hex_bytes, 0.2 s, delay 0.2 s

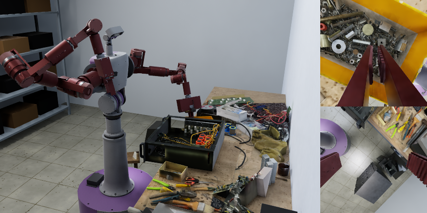R -230 422 1368, 24 97 -10, 35 -18 -92, 92. L 214 797 1901, 17 94 -30, -88 1 -48, 6. Camera 835, 0 34 94, 100 0 0

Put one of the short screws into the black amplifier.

80080080080080080001E7F87FE81B800800800EED
